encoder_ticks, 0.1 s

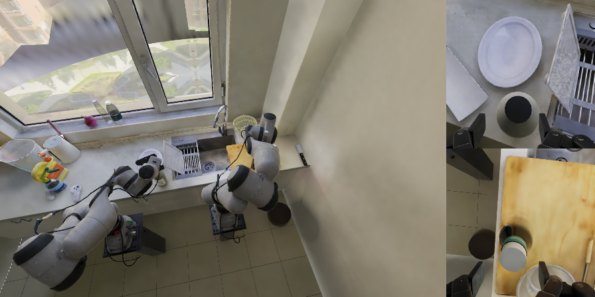R joints 10 -34 -55 -144 -32 119 -119, 282 -662 249, 1 -1 -100, 100 9 1, 67. L joints -6 -52 -62 -162 -21 137 -63, 264 76 232, 50 16 -85, 31 -95 0, 66. Camera -376 -274 1322, 56 -10 -82, -18 -98 0
2167,1657,1422,411,1684,3401,699,67,1975,1451,1341,203,1811,3610,1334,66

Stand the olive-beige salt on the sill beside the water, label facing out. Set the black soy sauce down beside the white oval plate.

2178,1685,1391,384,1673,3451,701,66,2024,1499,1294,187,1807,3698,1331,66
